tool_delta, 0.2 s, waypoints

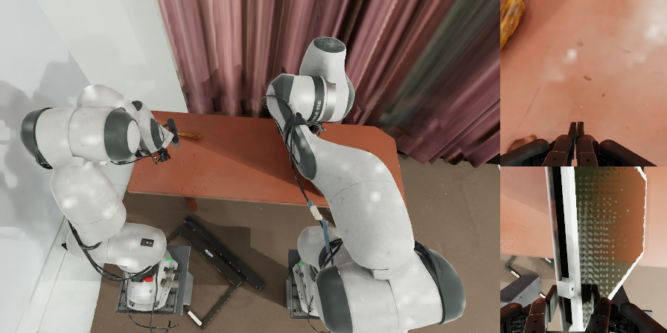R 146 777 514, -8 100 -2, 100 8 -2, 42. L -343 1121 639, 10 99 3, 31 0 -95, 5. Camera 1171, 1 88 47, 100 -2 0

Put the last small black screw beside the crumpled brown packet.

R510497496501502499461 L466480508500500501495
